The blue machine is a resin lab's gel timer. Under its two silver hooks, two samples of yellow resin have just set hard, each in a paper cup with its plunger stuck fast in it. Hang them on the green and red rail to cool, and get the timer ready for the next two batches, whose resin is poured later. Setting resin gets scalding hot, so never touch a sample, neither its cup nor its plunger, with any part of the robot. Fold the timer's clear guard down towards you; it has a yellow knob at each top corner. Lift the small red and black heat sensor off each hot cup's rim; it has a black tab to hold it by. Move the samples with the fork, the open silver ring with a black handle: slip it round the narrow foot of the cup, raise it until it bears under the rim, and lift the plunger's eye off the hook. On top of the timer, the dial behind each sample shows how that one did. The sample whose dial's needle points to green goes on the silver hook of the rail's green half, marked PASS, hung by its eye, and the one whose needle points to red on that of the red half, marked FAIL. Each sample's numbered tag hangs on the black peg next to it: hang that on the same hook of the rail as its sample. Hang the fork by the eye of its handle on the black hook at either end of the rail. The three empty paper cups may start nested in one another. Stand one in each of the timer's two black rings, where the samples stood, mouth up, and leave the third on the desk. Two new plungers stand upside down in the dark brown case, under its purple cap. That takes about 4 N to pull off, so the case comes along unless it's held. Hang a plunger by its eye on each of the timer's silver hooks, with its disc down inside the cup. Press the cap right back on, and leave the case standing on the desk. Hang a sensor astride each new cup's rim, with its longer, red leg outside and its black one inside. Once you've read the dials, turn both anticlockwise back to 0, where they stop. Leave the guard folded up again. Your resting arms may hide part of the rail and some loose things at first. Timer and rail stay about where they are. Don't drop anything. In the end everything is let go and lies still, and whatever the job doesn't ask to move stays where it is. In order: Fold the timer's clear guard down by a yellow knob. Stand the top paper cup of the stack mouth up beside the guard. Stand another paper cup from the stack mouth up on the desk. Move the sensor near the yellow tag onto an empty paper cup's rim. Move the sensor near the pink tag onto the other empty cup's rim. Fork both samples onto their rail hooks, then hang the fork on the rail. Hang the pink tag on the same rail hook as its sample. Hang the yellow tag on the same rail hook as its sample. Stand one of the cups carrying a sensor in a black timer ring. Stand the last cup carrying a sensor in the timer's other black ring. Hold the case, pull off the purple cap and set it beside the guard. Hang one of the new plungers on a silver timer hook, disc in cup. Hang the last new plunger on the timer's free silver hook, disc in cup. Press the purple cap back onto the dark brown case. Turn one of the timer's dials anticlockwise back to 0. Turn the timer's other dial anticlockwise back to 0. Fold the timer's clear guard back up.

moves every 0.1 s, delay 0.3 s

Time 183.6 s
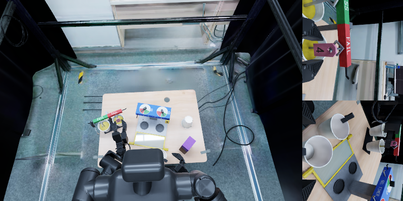C565 R516814290441557557570500572106e590724194 L437806352476539589596498527041e408772219

L557501490502516500500
L563504497503518500500
L563505501504519500506
L563506500504519500506e509509515
L562505500503518500505e511509516
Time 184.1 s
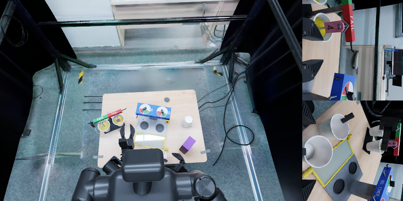C565 R516814290441557557570500572106e590724194 L456804345492536593599497510041e407771216

L563505499503518500500
L563502499504519500500
L563503498504519500500
L561502499504518500500
L559502498503517500500
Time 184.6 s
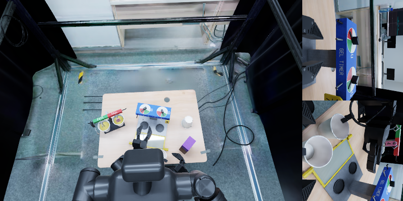C565 R516814290441557557570500572106e590724194 L489807344524530592597498476047e410775225

L545501499503513500500
L531500500502509500500
L514501501501504500500
L505499501
hold
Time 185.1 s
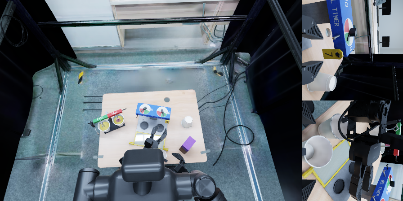C565 R516814290441557557570500572106e590724194 L516808343549525583586500449047e416778236

hold
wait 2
L503501507
L507503514
L510504518
L510504519
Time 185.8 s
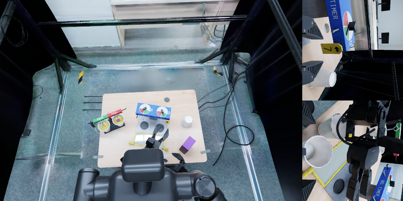C565 R516814290441557557570500572106e590724194 L519808343551525582585500447047e418779239

L508504517e505501523
L507504516e502500524
L504503509501501501470
L502502503500501500470
L501501500500500500477
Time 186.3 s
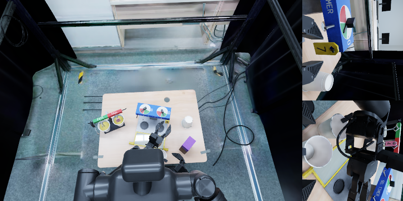C565 R516814290441557557570500572106e590724194 L524810351551525582585499448047e422780245

L500501500500500500490
L500500500499500500490e497499504
L500500499499500500490
L500501499
hold
